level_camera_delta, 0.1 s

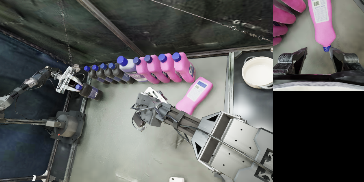R -255 696 198, 2 99 17, 55 13 -82, 54. L -716 617 339, 80 37 -48, -50 -2 -86, 25. Camera 823, -48 81 34, 86 51 0

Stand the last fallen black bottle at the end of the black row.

R498510494500497496501 L490496512500494497475
